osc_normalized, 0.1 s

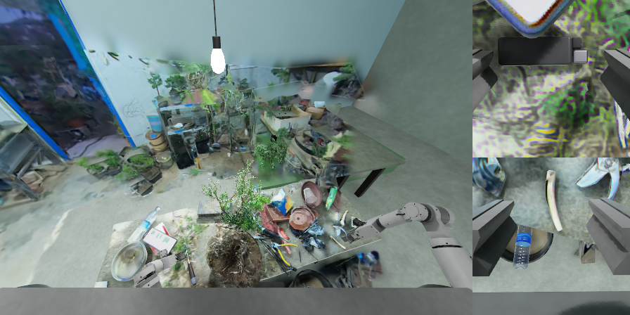R 430 -565 122, 16 9 -98, 50 -86 1, 52. L 351 324 22, 36 11 -93, 34 -94 2, 73. Base. Camera 105 0 952, 73 0 -68, 0 -100 0

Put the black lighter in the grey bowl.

[0.000, 0.000, 0.000, 0.000, 0.000, 0.000, -0.38, 0.008, 0.005, -0.002, 0.000, 0.000, 0.000, -0.99, 0.000, 0.000, 0.000]
